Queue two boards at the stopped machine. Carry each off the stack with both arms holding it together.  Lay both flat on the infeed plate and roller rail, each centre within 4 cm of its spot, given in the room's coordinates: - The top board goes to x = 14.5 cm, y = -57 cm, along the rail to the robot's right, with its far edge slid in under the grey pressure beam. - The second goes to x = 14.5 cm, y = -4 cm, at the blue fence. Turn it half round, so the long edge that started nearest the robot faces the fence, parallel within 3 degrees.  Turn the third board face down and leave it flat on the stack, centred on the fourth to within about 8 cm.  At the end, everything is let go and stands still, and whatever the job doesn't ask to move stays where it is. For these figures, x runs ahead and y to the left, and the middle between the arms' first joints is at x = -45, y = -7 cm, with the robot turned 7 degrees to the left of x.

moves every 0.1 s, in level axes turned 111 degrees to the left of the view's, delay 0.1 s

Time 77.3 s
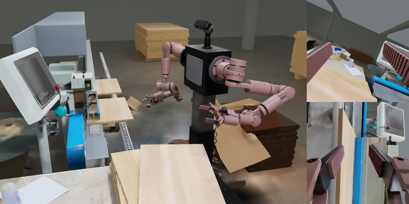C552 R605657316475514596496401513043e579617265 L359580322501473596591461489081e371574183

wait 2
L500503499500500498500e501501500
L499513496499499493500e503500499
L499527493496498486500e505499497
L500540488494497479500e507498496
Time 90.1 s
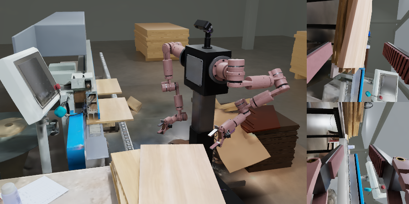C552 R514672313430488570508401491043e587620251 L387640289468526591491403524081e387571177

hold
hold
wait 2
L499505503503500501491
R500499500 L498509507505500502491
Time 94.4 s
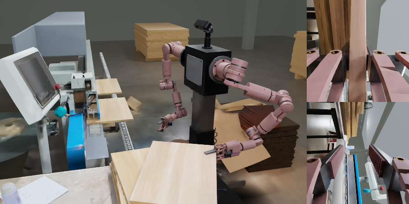C552 R513667314429489570508401492043e606623249 L370646303498502600499400502015e356586196

R499498500 L489498498501510500490
L491498498501507500490
L491499499500508500490
R500499500 L489499500500510500490
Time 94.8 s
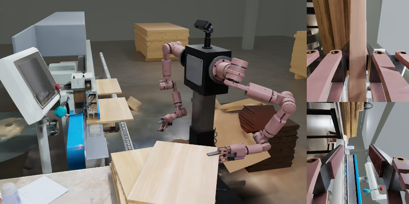C552 R513667313429489570508401492043e607622249 L365646302510502599499400502015e347583201

L491499500500508501490
R500498500500499499500 L492498500501508500490
R500498500 L489498501501510500490
L491499502500508500490
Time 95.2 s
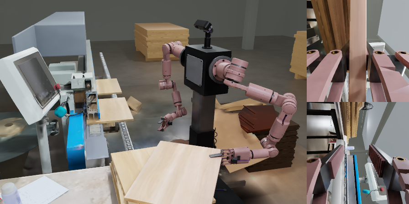C552 R513666313429489569507401492043e608622249 L361646301523502597500400502015e340581208

R500498500 L492499502500507500490
R499498500 L491498502501508500490
L491499503501508500490
L496499502500505500490
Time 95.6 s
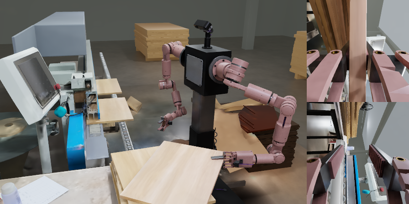C552 R513666313428489569507401492043e609622249 L356646302534502594500400502015e335581215

R500499500 L496498502500504500490
R500498500 L494498502501505500490
L494499503501506500490
L495499503501505500490
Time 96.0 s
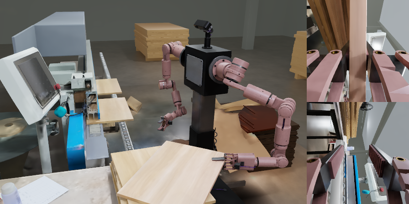C552 R513665313428489569507401492043e610622249 L354646303540502591500400502015e333582220

L496499503500504500490
R500499500 L498500502
L499502501501502500490
L499503501
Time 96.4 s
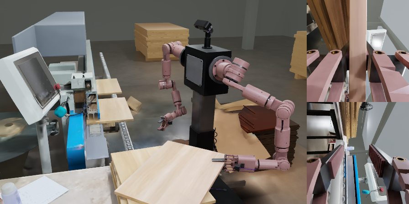C552 R513665313428489569507401492043e610622249 L352647303545502589500400502015e332583224

L499503502501502500490
R500499500 L499502502
L500502502
L500502501500501500490
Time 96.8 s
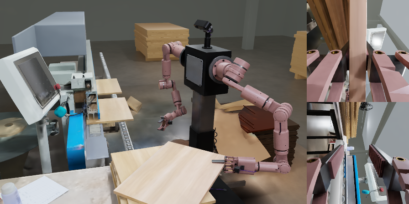C552 R513665313428489569507401492043e610622249 L352648304547501588500400501015e332586226

L499501500
L500501500
L500502501
R500499500 L499502501500501499490
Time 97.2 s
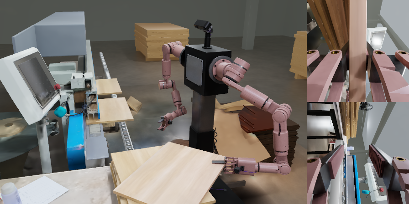C552 R513665313428489569507401492043e610622249 L351649304547501588501400500015e333587227

hold
L500501501500501500490
L500502501
L500502501500501500490
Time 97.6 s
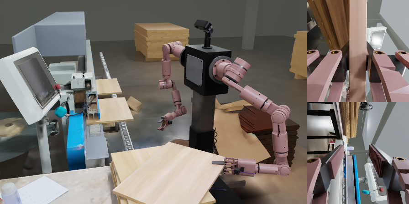C552 R513665313428490569507401492043e610622249 L351649305548500588500400500015e333589228

L500502500
L500502500500501500490
L499502501
hold
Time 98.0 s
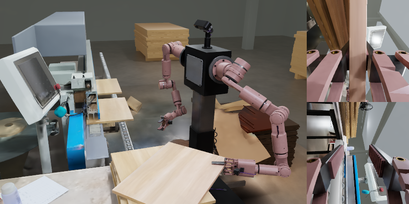C552 R513665313428489569507401492043e610622249 L351649305550500587500400500015e333590229

hold
hold
hold
L501500500500500500530
L501500500500500500530
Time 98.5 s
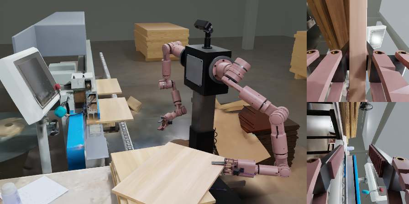C552 R513665313428489569507401492043e610622249 L351649305550500587500400500017e334590230

L500501500500500500525
L500500500500500500507
hold
hold
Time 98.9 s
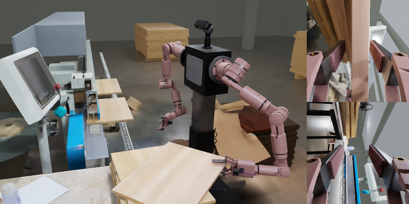C552 R513665313428489569507401492043e610622249 L351650305550500587500400500043e334590230

hold
L501500495500495500500
L503500491500489500500
L503500487499487499500
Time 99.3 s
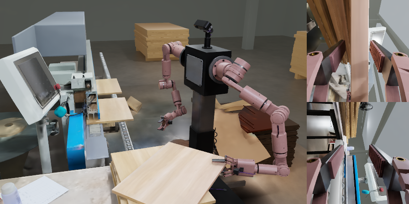C552 R513665313428489569507401492043e610622249 L352650304546500589500400499043e334589227

L502500487500487499500
L502500488500487500500
L503500488500487500500
L503500488500487499500
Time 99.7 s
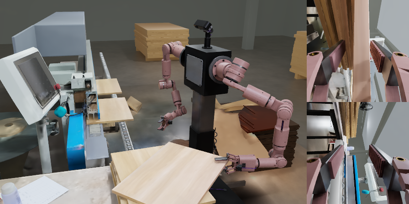C552 R513665313428489569507401492043e610622249 L353650299528500596500400500043e339587214

L503500488500487499500
L503500488499487500500
L503500488499487500500
L503499489500487499500
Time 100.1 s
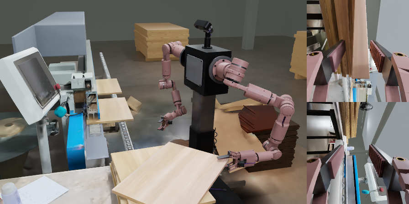C552 R513665313428489569507401492044e610622249 L354650295509500600500400500043e347586204

L504500491500487499500
L505500496500487500500
L507500501500487500500
L509500505500487499500
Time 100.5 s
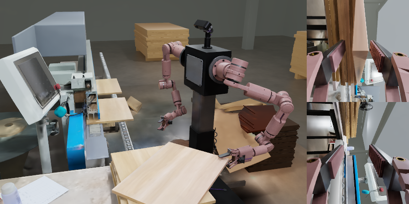C552 R513665313428489569507401492044e610622249 L356650292489500599500400500043e357587196

L510499507500487499500
L509499508501487500500
L509500508501487500500
L510500509500487499500
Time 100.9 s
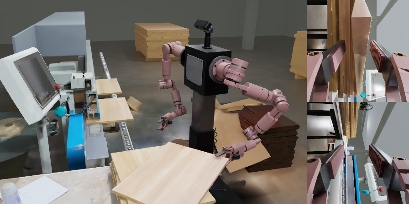C552 R513665313428489569507401492044e610622249 L360650295470500596501400500043e370591192

L510499508500487499500
L510499508501487499500
L510500509501487499500
L510500509500488499500
